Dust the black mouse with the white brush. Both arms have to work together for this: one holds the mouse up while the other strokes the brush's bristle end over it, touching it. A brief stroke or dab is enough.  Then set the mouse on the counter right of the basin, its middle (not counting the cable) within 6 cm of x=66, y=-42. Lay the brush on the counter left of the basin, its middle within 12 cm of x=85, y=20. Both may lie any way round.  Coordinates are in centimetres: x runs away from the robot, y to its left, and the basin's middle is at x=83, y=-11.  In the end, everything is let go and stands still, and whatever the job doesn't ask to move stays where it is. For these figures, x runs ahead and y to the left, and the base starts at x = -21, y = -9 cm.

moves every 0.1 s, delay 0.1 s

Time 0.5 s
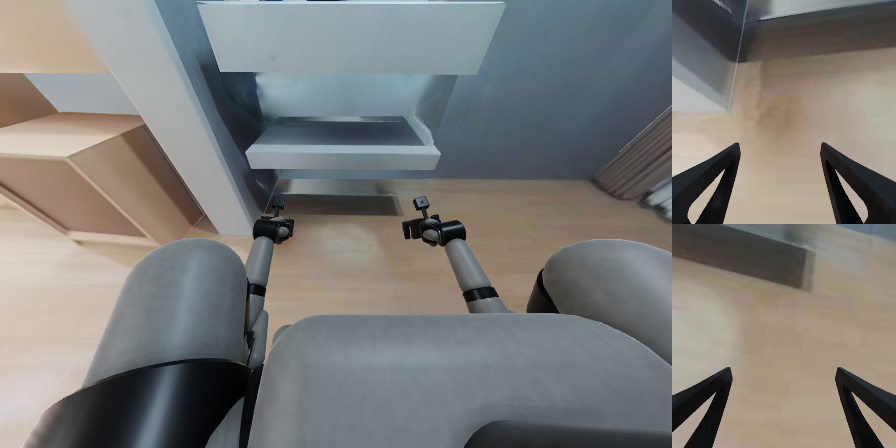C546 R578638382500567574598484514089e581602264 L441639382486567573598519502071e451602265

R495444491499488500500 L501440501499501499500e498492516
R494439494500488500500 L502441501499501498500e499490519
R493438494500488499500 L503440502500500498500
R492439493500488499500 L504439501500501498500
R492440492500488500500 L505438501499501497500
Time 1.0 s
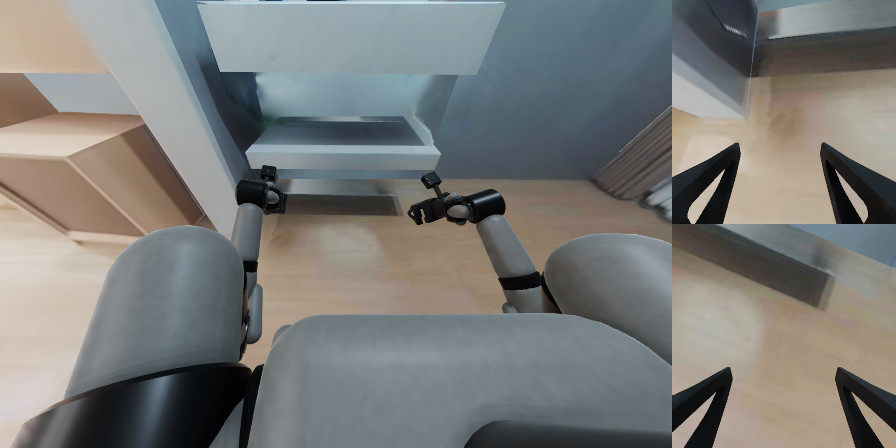C546 R572609376481569569592488538089e595592265 L440607382486570570599517502071e448596274

R492440493501488500500 L503438502
R491440492500488499500 L504438502500501498500
R491439492500489499500 L496439501502504500500e474454510
R497459496500494499500e516453499 L493459500500501501500
R501478500e510462492 L500481498497497501500
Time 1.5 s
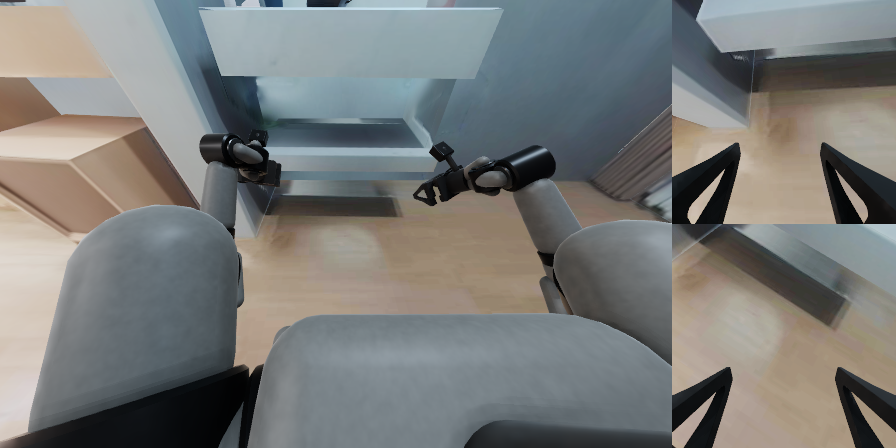C546 R567588372467570563583490555089e604581270 L442584383492569572599513499071e441585283

R499470497500495499500 L503476498498501499500
R499476495499496500500 L504479497498501499500
R501480500 L500482498497498501500
R498467498501495499500e510456496 L501470499499501499500
R497474496499495499500e511456495 L504475497497500499500
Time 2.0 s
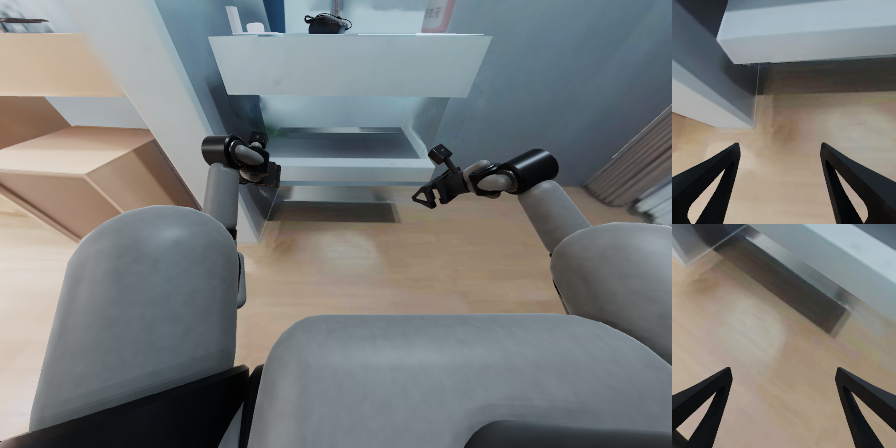C546 R566589371463569562580490559089e608577268 L441585383490570571599513501071e442586284

R499457497501494498500 L499461500500502500500
R500468499501496499500 L501470499499501500500
R501479501 L500481497497497500500
R497468497500495499500 L500471499499500499500
R498474495499495499500 L502476498498501499500
